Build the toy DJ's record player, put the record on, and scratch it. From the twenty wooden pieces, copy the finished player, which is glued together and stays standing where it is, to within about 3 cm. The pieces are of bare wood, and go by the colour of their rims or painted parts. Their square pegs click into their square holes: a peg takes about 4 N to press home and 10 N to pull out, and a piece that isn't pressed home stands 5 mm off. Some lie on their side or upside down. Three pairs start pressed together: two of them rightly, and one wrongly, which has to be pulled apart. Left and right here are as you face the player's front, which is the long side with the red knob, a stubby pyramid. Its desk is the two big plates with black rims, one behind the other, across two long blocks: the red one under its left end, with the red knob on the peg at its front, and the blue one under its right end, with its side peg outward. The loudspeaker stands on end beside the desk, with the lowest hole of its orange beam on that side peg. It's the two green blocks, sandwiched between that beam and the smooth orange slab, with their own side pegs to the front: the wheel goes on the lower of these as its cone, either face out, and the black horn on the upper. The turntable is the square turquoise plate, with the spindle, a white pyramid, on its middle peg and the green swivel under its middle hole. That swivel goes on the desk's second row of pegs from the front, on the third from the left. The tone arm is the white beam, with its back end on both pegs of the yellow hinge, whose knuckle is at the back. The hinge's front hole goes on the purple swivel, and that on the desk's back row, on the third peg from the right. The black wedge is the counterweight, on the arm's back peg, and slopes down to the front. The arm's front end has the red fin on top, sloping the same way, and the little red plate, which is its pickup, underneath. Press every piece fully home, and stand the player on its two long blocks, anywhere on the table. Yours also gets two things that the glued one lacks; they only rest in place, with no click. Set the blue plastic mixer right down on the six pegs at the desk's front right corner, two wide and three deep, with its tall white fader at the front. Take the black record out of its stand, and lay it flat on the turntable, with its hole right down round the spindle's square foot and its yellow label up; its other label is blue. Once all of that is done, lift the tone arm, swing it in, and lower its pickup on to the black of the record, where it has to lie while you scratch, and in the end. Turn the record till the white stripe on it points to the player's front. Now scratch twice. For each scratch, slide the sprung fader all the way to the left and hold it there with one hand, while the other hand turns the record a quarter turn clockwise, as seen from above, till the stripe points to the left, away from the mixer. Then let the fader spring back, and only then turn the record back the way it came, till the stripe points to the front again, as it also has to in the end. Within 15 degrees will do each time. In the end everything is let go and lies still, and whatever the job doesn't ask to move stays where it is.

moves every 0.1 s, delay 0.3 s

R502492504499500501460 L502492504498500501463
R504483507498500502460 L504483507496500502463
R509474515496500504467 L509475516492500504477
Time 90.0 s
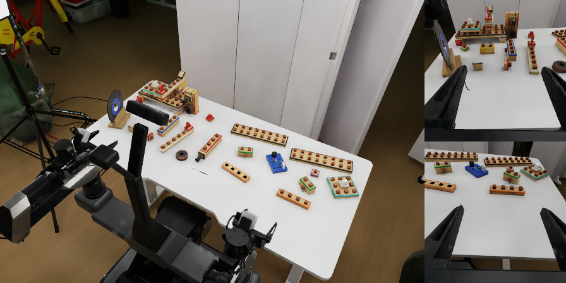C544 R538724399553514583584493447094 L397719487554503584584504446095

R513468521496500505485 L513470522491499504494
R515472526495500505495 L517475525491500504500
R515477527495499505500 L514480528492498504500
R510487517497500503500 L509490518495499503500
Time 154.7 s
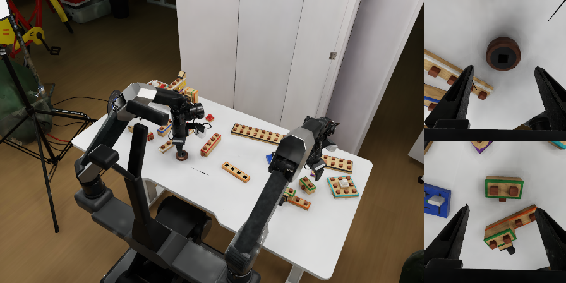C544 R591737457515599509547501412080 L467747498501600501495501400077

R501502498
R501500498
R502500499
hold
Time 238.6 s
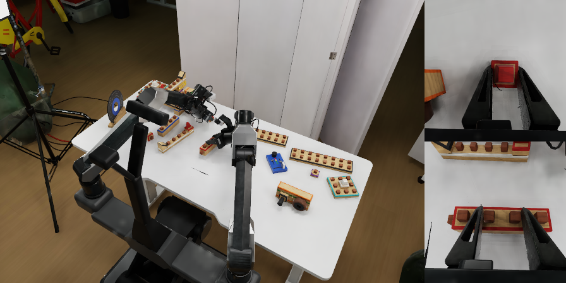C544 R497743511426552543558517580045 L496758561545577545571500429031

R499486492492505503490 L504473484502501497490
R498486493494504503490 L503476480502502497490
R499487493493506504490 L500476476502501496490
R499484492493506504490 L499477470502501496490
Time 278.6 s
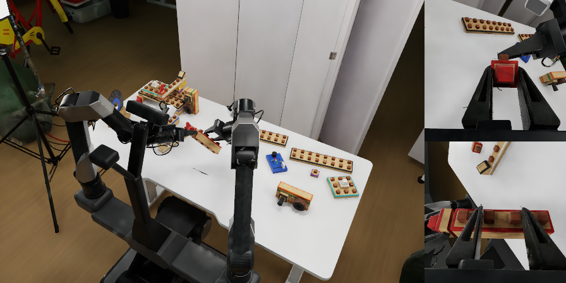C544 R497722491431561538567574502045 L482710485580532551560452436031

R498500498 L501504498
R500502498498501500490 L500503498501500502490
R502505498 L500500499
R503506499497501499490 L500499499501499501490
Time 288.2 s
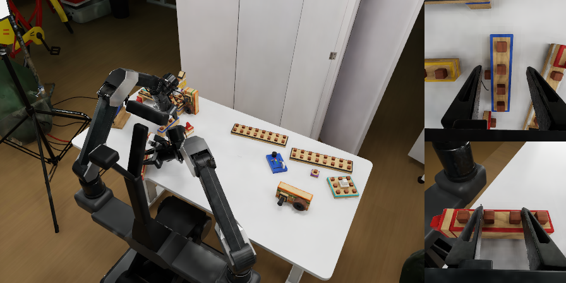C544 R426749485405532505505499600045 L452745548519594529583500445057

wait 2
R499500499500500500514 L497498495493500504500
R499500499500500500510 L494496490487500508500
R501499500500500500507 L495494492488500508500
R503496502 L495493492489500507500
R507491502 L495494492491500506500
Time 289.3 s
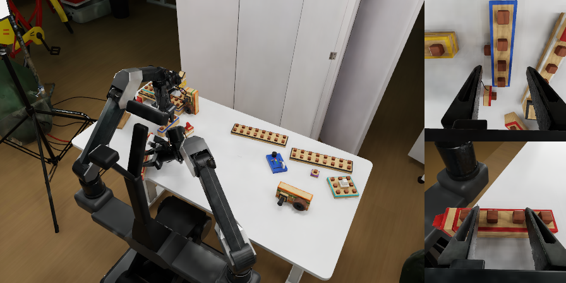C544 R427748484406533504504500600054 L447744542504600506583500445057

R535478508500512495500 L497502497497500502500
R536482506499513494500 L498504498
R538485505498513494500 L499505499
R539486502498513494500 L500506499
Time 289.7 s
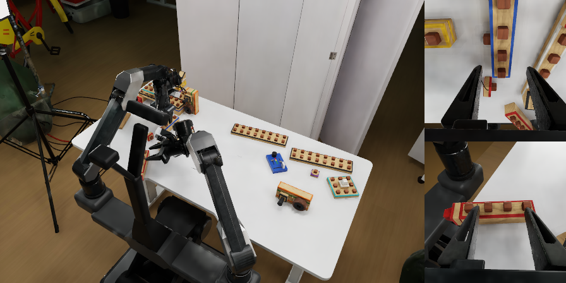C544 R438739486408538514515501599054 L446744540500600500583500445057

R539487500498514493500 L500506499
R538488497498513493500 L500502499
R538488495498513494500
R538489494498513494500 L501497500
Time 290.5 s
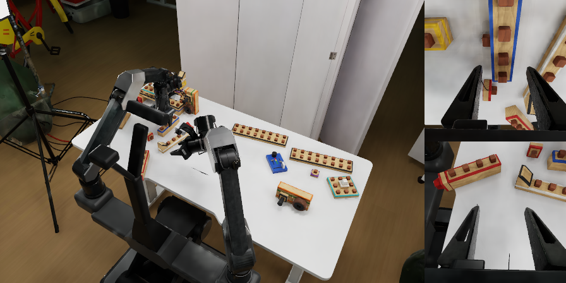C544 R466733484427556540548500588054 L445747539500600499583500445057

R538496490497513494500
R537498490497513493500
R538499491497513493500
R538499490497513494500
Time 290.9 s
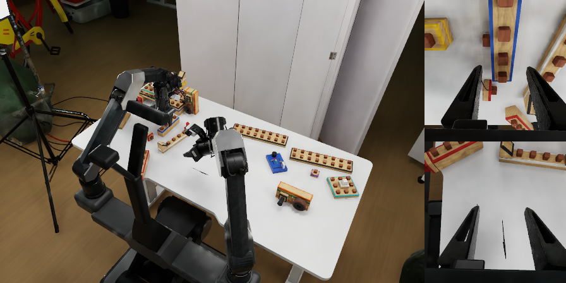C544 R480732479441564548562498579054 L445747539500600499583500445057

R538500489497514493500
R538500489497514493500
R537500489497513493500
R537500488496513493500
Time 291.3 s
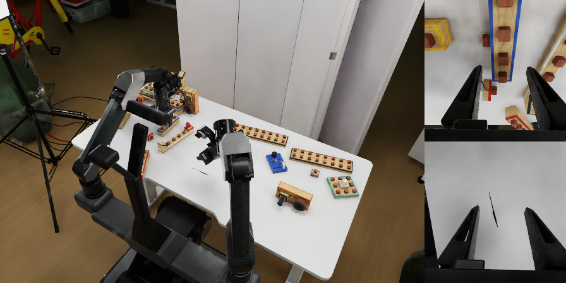C544 R495733475458573554574493567054 L445747539500600499583500445057

R536500487496513493500
R534500486497513493500
R532500486497512494500
R528499487497510495500
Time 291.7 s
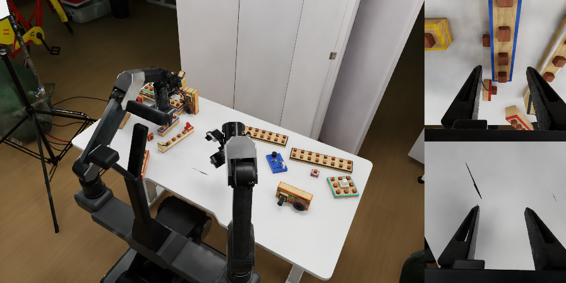C544 R509734470475580555583488554054 L445747539500600499583500445057

R525499488497509496500
R520499490498508496500
R517499491499507497500
R514499492499505498500
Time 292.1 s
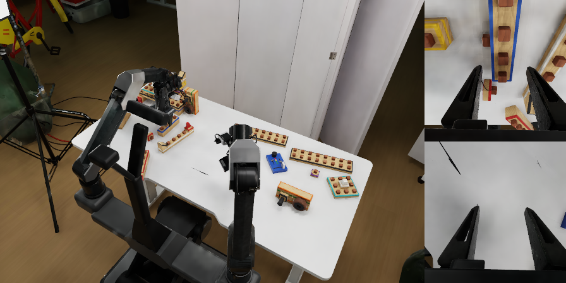C544 R520735465490584554588483543054 L445747539500600499583500445057

R514499493499505498500
R512499494499505498500
R510499495499504498500
R509498495499504498500
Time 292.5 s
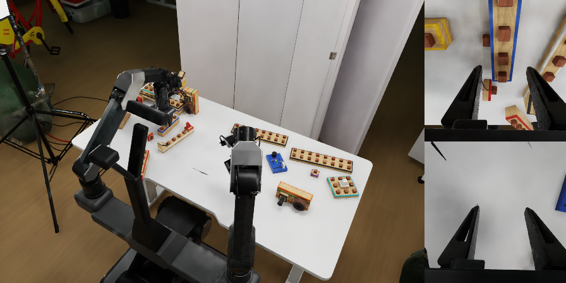C544 R525735462497585552590480538054 L445747539500600499583500445057

R509498496500504498500
R508498496500503499500
R508498496500503499500
R508498496500504499500
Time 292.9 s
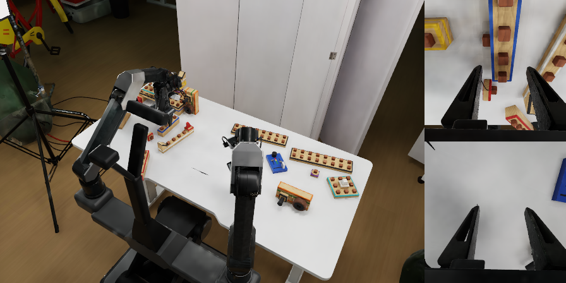C544 R528735460501586550591478535054 L445747539500600499583500445057

R508499495500504499500
R506499497
R504499499
R503498500
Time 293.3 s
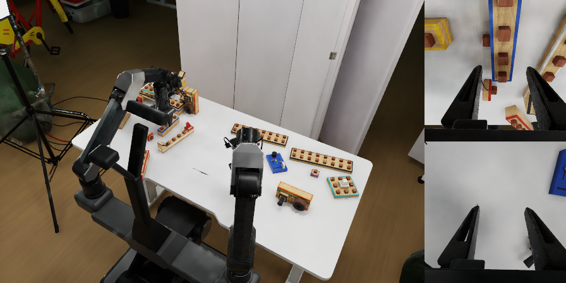C544 R530735458504587550592477532054 L445747539500600499583500445057

R502498500
R502498500
R502498501
R502499500
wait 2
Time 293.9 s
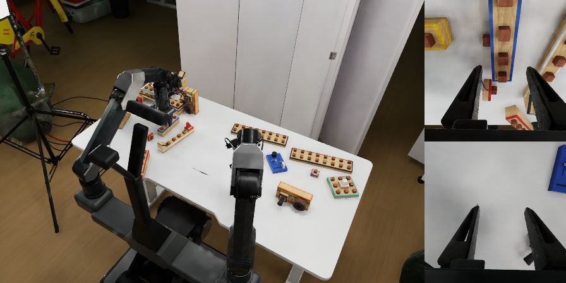C544 R531735458505587549592477531054 L445747539500600499583500445057

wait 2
L499509500
L499517500
L498519499
L499516499
L499513499
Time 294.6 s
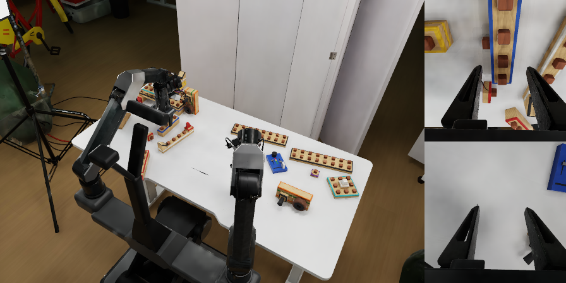C544 R531735457505587550592477531054 L446749540501600500583499445057

L499511499500499501500
L499509499
L500509500
L499507500
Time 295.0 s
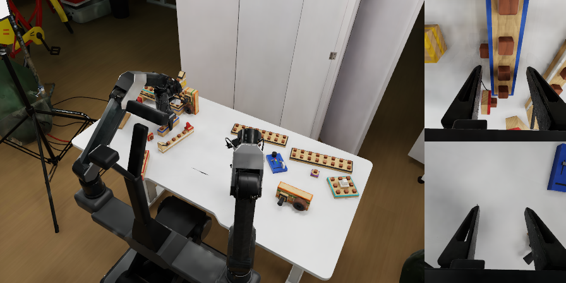C544 R531735457505587550592477531054 L445754539500600500583500445057

L499507500
L499508500
L499507500
L499504500
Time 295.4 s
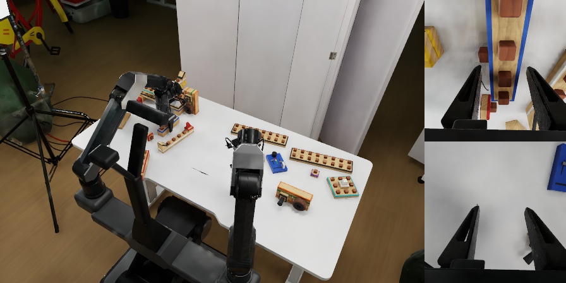C544 R531735457505587550592477531054 L445756539501600500584499445057

L499502500
hold
hold
hold
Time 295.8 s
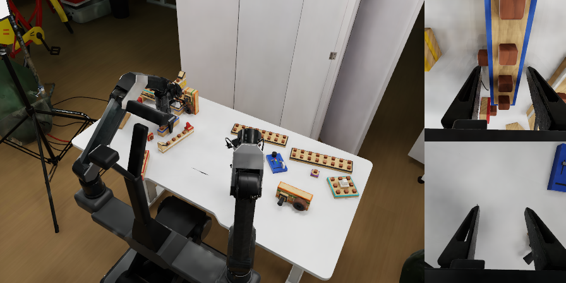C544 R531735457505587550592477531054 L445758539500600500584500445057

L500501500500500500460
L500501500500500500460
L500501500500500500460
L500500500500500500470
L500500500500500500470
L500501500500500500470
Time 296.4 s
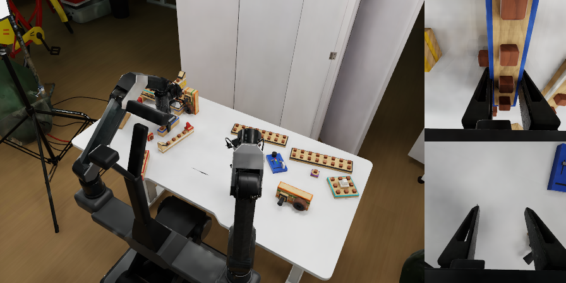C544 R531735457505587550592477531054 L445758539500600500584500445031

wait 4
R504499509501502500507 L500491500
R507497518502504501507 L500481500
R511496527504506502500 L502469497500505500490
R512498529504507502500 L507462496501509499490
R509499521503505501500 L508469497502507498490
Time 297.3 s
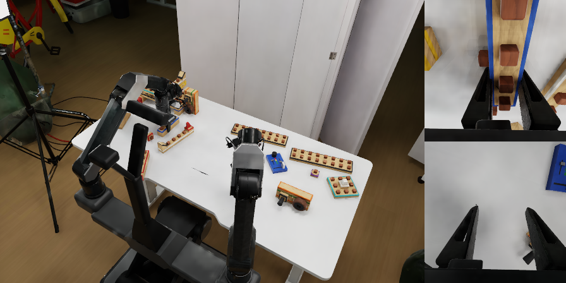C544 R532734460506586551593477528060 L444756539499600498584500445031

R511499523503505502500 L509470492502512498490
R514498529504507503500 L509467486500517499490
R511500521503505501500 L508474490501511499490
R511501521503505501500 L511483492502512498490
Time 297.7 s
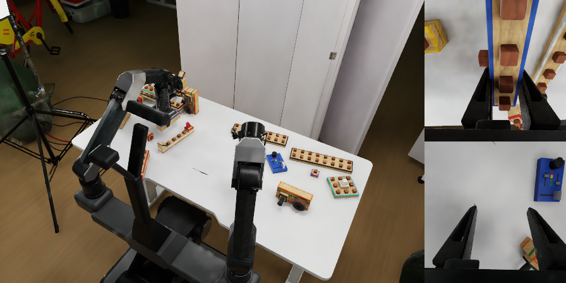C544 R536733469509583555596478518060 L446746537498600498576500435031

R514500527504507503500 L511488489501518499490
R519500533505508503500 L513490486500520499490
R520503533505508503500 L514494486500520499490
R520503532505508503500 L514498487500520499490
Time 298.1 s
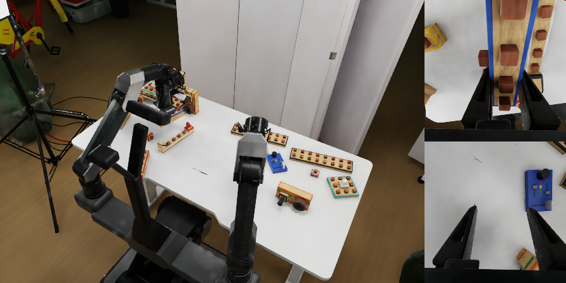C544 R541732479511580559598481508060 L449738533499600499561500420031

R521503531505508503500 L515500487500520499490
R522504531506509503500 L515501487500519499490
R523505530506509503500 L515502487500519499490
R523507529506508503500 L516502487500520499490
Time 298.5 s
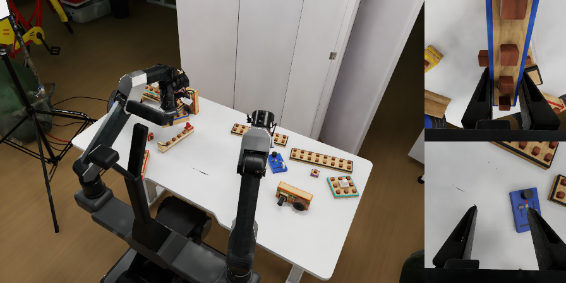C544 R549732491515577563599485495060 L454738528499600499535499406031

R524507529506508503500 L515503487500520499490
R523507526505508503500 L515503486500520499490
R523508524505507503500 L514502486500520499490
R520507520505506502500 L514502485500520499490
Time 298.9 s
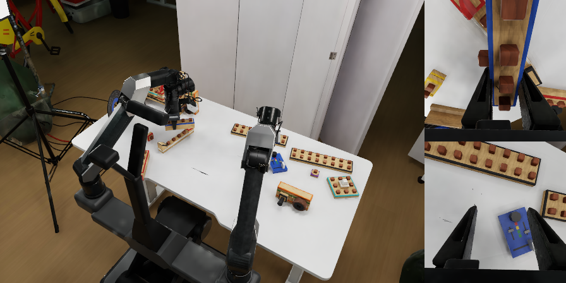C544 R558734502519572567598491482060 L460740523499600499508499400031

R518508517504506502500 L514503486500519499490
R514507514503504502500 L513504485500520499490
R513506512503504501500 L513504484500520499490
R511506510503503501500 L512503484500519499490
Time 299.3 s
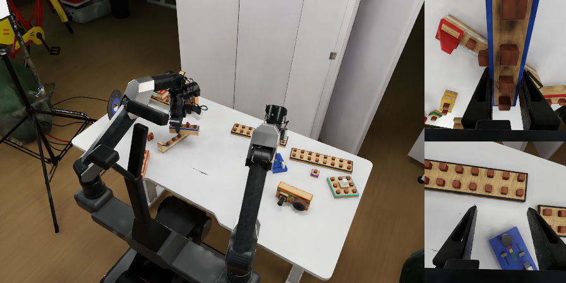C544 R566736509523568570596496472060 L465741519500600500479500402031

R509506509502502501500 L513502484500520499490
R508507507502502501500 L512502484500520499490
R507507506502502501500 L512503483500520499490
R505507505 L512503483500520499490
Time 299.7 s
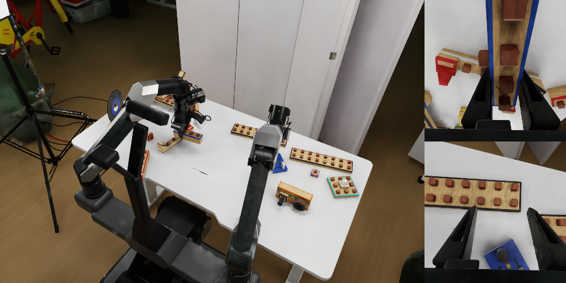C544 R570738513526566571595498468060 L469743513500600499452500412031

R504508504500501501500 L511503483499520500490
R503508503 L511503483499519500490
R501508502 L511504483500519499490
R500508502 L511503482500520499490
